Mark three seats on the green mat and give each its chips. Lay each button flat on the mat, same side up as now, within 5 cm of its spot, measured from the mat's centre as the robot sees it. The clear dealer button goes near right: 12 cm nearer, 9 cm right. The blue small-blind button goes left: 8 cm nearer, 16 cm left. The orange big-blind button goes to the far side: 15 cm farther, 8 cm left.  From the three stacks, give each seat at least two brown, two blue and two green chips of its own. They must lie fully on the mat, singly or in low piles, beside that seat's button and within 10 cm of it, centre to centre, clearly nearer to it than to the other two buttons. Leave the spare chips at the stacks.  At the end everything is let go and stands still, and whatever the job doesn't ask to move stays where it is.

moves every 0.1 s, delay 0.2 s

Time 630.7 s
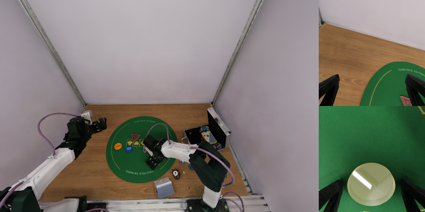C546 R499706324488599512567499574077 L412660364501546589596474513089

R511460484497516501495 L531522483478515511492
R516462479496518501495 L530526481476515512492
R520468475495520500494 L527528479475514512491
R523473472494520500500 L527528477475514512500
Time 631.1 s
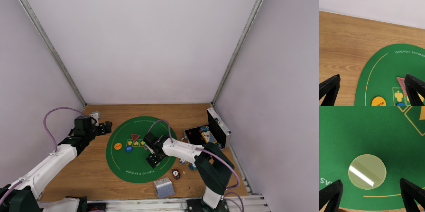C546 R502697324491599512576499565073 L423666360509564577598483503082

R525478470493521499494 L526527477475514513494
R528482467492521498494 L526527476476514513500
R529483466492521498494 L525526476476514513494
R530484466492521497495 L524526475476514513500
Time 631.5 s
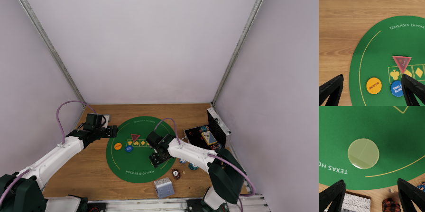C546 R507691320492599511585501552068 L431672356512579561599490493077

R530483467492521497500 L523525475475514513500
R530483467492521498500 L523524475475515513500
R532486467491522497500 L523525474475515513500
R532488466491521497500 L522524473475514512500
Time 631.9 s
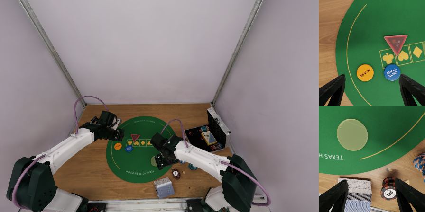C546 R514687314496600508594501535062 L441680352512591539598496480072

R524491472492516498500 L513517477481510510500
R518499475492513498500 L509516480483509509500
R513504478493511499500 L506514482485509508500
R511507479493510499500 L507514485485509508500
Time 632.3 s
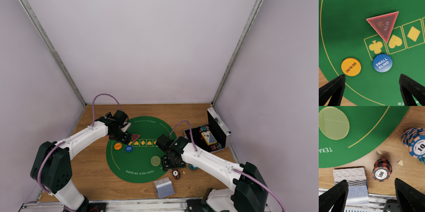C546 R522684309499600505599500517062 L449687347507598518595499468072

R508504482494508500500 L506513486487508506500
R505502485496505502500 L503512487489506505500
R502502487496503502500 L500509488492505504500
R501504488496502503500 L499508491494504503500
